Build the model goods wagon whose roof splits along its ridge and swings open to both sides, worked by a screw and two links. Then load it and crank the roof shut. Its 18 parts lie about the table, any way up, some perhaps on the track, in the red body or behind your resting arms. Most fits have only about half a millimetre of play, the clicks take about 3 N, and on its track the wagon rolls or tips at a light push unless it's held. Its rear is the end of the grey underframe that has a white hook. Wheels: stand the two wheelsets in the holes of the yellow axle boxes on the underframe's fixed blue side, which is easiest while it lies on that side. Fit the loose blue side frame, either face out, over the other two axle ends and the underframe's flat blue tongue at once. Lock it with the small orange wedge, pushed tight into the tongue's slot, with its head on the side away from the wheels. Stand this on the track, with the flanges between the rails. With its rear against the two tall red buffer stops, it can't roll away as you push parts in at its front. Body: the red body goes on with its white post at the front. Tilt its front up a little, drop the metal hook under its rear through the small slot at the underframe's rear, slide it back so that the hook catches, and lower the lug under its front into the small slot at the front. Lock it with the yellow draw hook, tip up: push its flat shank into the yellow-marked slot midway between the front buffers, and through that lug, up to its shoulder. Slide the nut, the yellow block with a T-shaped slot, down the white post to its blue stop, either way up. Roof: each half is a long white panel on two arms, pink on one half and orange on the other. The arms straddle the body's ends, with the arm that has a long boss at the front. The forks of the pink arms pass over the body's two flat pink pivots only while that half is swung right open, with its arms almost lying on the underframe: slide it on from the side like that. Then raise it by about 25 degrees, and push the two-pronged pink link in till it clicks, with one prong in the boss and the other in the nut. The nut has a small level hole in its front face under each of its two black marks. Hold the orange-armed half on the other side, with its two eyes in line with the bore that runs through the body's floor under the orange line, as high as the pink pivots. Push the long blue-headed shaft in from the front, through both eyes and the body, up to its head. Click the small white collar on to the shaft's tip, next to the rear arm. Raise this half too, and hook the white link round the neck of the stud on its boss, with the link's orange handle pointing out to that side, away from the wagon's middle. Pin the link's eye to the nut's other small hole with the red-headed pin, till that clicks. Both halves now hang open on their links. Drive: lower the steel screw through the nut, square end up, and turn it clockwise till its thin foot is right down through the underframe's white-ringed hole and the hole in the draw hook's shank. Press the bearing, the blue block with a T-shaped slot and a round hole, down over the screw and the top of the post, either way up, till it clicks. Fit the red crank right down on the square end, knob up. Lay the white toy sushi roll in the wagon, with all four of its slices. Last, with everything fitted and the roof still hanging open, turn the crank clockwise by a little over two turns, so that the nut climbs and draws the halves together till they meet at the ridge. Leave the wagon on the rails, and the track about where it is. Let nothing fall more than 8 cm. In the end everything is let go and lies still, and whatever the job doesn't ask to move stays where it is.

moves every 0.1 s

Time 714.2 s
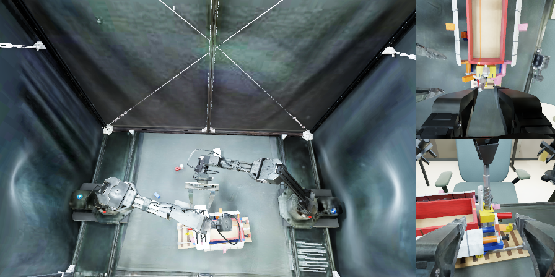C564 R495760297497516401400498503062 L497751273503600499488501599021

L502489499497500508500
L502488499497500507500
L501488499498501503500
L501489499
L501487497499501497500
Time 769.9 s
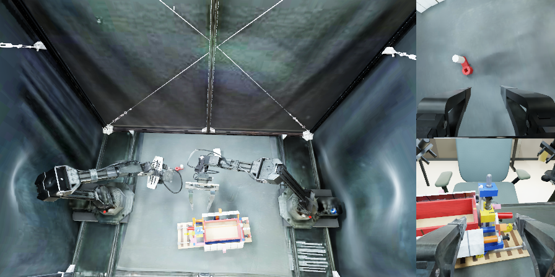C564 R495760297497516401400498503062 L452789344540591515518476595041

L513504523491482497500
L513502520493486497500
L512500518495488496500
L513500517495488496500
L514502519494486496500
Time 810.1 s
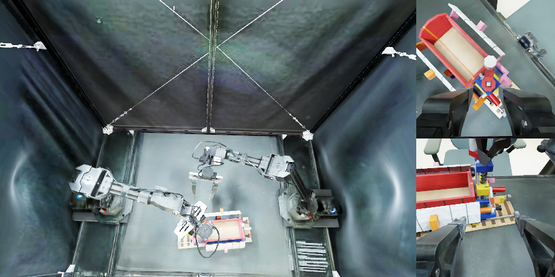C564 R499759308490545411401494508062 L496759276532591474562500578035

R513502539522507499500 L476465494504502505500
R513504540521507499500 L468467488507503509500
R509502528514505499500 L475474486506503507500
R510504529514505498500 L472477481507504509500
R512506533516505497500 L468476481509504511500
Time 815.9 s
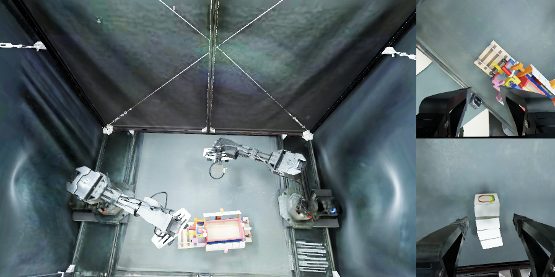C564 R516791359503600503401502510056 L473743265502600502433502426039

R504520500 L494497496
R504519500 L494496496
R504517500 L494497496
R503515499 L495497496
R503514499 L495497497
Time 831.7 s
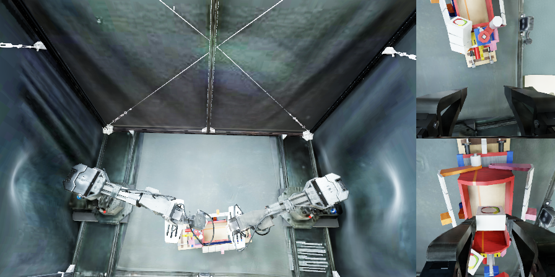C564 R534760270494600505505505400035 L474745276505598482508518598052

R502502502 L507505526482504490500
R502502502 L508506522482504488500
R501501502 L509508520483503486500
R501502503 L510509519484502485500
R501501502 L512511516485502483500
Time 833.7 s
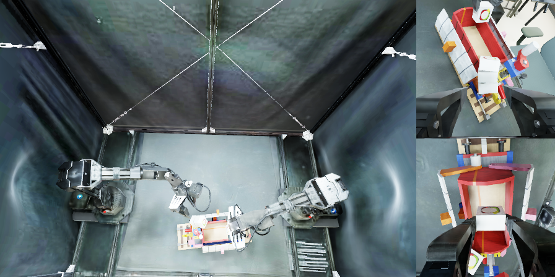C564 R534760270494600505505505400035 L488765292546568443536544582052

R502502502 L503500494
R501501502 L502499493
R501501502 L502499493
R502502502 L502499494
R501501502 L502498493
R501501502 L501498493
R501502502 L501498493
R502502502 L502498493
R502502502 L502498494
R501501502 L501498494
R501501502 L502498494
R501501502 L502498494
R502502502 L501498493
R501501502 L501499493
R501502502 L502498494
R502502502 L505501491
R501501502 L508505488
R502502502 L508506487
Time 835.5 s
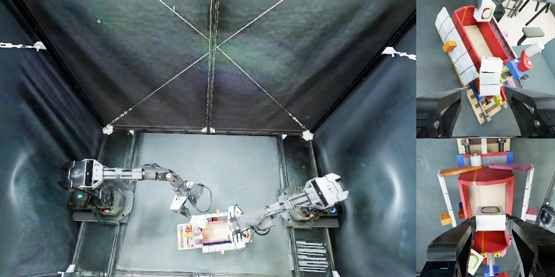C564 R534760270494600505505505400035 L490767292546568443535545582052

R502502502 L508505487
R502502502 L507504487
R502502502 L507504488
R502502502 L507504487
R501502502 L507504488
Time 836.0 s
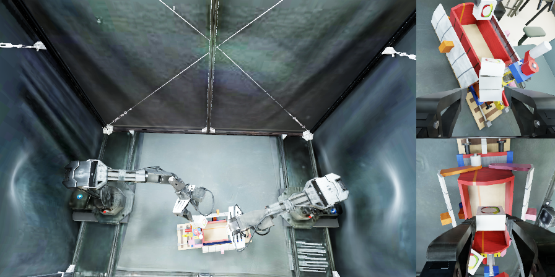C564 R534760270494600505505505400035 L492770289546568443535545582052

R502502502 L507504487
R501501502 L507503487
R502502502 L505501489
R502502502 L505501489
R501502502 L506501489
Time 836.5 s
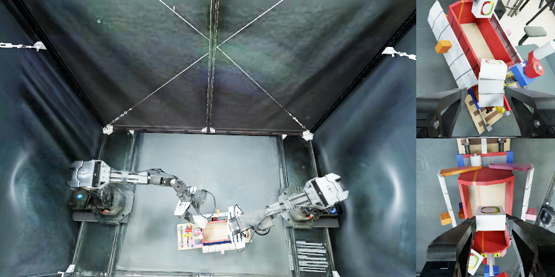C564 R534760270494600505505505400035 L493772288546568443535545582052

R502502501 L506501488
R502502502 L504499489
R502502502 L504496493
R501502502 L502496494
R501501502 L501495494
R501501502 L501495495
R502502502 L501496495
R501501502 L501495494
R501501502 L501496494
R502502502 L501496494
R502502502 L501496495
R501501502 L502495494
R501501502 L501495495
R501502502 L501495495
R502502502 L501496495
R502502502 L501495496
R502502502 L501496495
R501502502 L501496496
R502502502 L501495495
R501501501 L502496496
R501501502 L501496495
R501501502 L502494494
R501501502 L503492492
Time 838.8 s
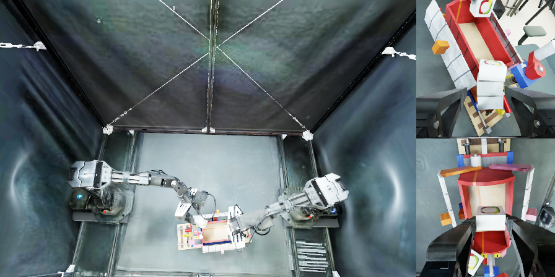C564 R534760270495600505505505400035 L494773286546568443536545582052

R501501502 L504492491
R501501501 L503492491
R501501502 L503494493
R501501502 L502495495
R501501502 L501496496
R501501502 L501497497
R501501502 L501497497
L501497497
R501501502 L501497497
R501501502 L501497497
R501501502 L501497497
L501497497
L501497497
L501497497
L501497497
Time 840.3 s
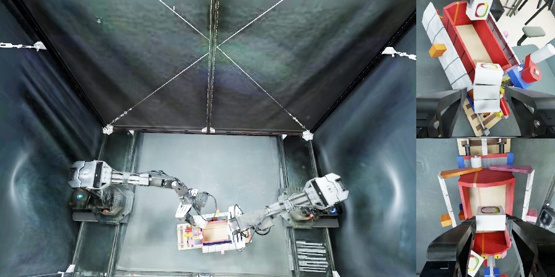C564 R535760270495600505505505400035 L494772285546568443536545582052

L501497497
L501497497
L501497497
L500498497
L501497496
L501497497
L501497497
L501497497
L501496497
L501497497
L501497497
L501497497
L501497497500501500490
L501497497500501500490
L501497497499501500494
L502496497
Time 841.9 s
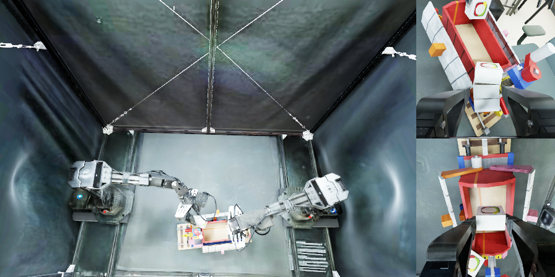C564 R535760270495600505504505400035 L494772285545568443537545582043

L502496497
L502497498
L502497497500500499492
L502497497500500499492
L502497498499500499495
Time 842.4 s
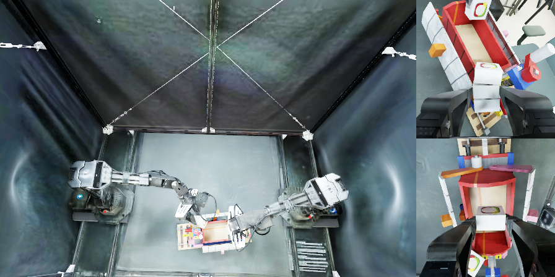C564 R535760270495600505504505400035 L494772285545568443536544582036

L501497497
L501497497
L501498497
L501497497500501500464
L501498497500501500464
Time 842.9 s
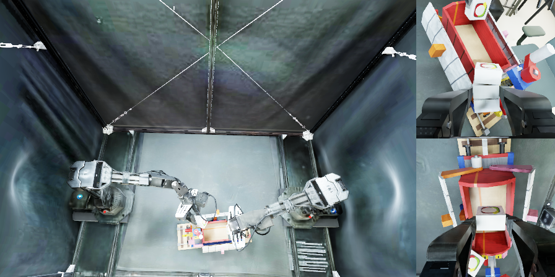C564 R535760270495600505504505400035 L494772285545568443536545582035

L501498498500500500466
L501497497499500499466
L501498497499501499466
L501498497
L501498497
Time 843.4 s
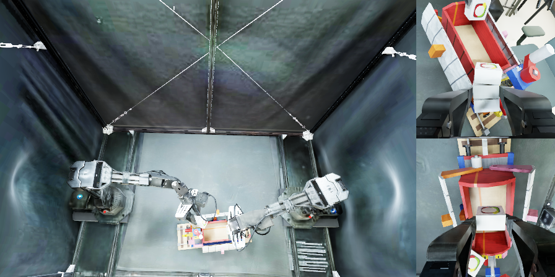C564 R535760270495600505504505400035 L494772285545568442537545582035

L501498497
L501498497
L501498498
L501498498
L501497498
L501497497
L501498497
L501498498
L501498498
L501498498
L501498498
L501498497
L501493497
L501488497500501499490
L501486499
L501484502500499498490
L501487502
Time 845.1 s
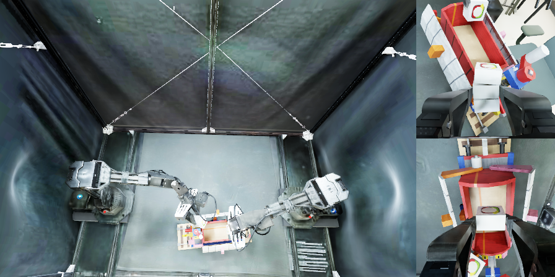C564 R535760270495600505504505400035 L494770285545568442537545582035

L502489500
L502495499
L501497498499500499490
L501498498
L500498498
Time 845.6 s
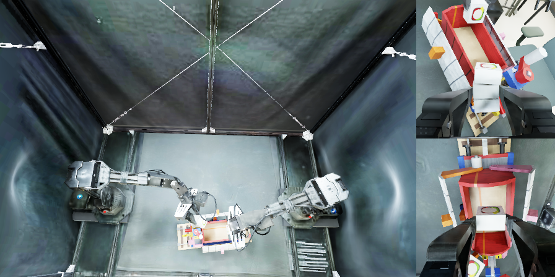C564 R535760270495600505504505400035 L494770285545568442537545582035

L500498498
L500498498
L500498498
L500499498
L500498498
L500497498
L500499498
L500499498
L500498498
L500499498
L500498498
L500498498
L500499498
L500498498
L500498498
R498505501500498495490 L499494500
R497510501501498490490 L497489501
R496513501501497488490 L496485503
R497512500501497488490 L496482505
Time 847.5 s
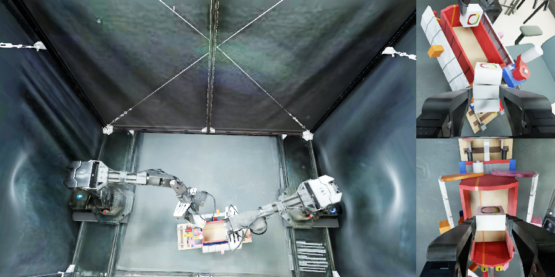C564 R534764271506600506507506400035 L492768285544568442537545581035

R497512500501497488490 L498480505
R497513501501497489490 L498478505
R498514501500498492490 L498480505
R499512501500499495490 L499482504
R499510501500499497490 L500485503
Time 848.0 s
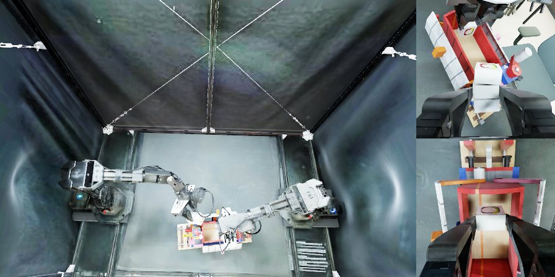C564 R532770271519598508511506401035 L490763287544568442537545581035

R500508500 L501488502
R499508500 L501491501
R499508500 L502491501
R501507501 L502492500
R501504501 L502493500
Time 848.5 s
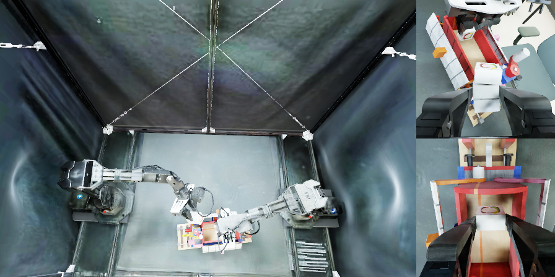C564 R532772271519598508511506401035 L490762288544568442537545581035

R501502501 L503493500
R501499500 L503492500
R500497499500500501490 L502492500
R500497499 L503492500
R500497499 L502493499
R501497499 L502493499
R500497500 L503493500
R500497500 L503493500
R501497499 L502493500
R501497499 L502493500
R500497499 L503492500
R500497500 L503492500
R501497499 L502492500
R501497499 L502493500
R501497499 L503493500
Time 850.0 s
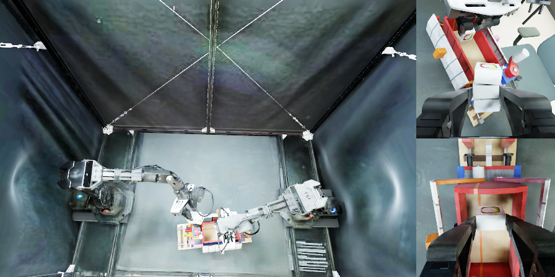C564 R532772271519598508511506401035 L490762288545568442537545581035

R500497499 L502494500
R501497499 L502495500
R501497499 L502495500
R501497499 L502495500
R500497499 L502495499
R501497499 L502495500
R501497499 L501496500
R501497499 L501496500
R501497500 L501496500
R500498500 L501495500
R501497499 L502495500
R500498500 L501496500
R500498500 L501496500
L501496500
R500498500 L502495500
L502496500
R500498500 L502496500
L501497500
L501497500
L501497500
L501496500
L501497500
L501497500
L501497500
L501497500
R501505499501499499490 L501497500
R502508500 L501497500
R502511499 L501497500
R502511499
R502512499
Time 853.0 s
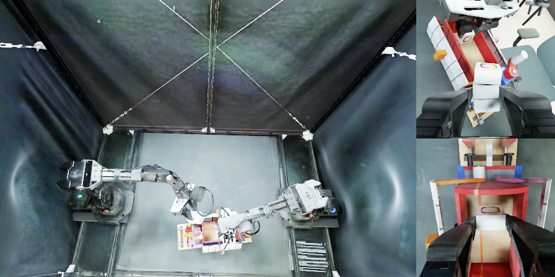C564 R532773271518598508511506401035 L491761288545568442537545581035

R502513499 L501498500
R502513499
R502510499 L501498500
R502508499
R500504499
R500502499500500499490
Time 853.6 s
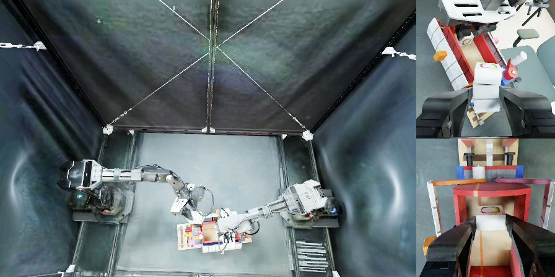C564 R532774271519598508511506401035 L491760288545568442537545581035

R500502499500500499514
R499502499500500500507
R499502499500500500505
R498502499
R499502499
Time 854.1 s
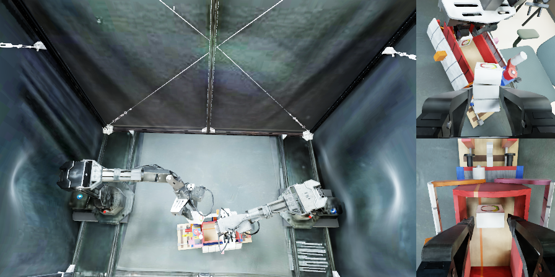C564 R532774271519598508511506401041 L491760288545568442537545581035

R499502499
R499502499
R499502499
R499502499
R499502499
R499502499
R499502499
R499502498
R499502499
R499502499
R498502499
R499502499
R499502499
R499502499
R498502499
R499502499
R499493499
R499484499
R497476499
R498473499
R501472499500500502500
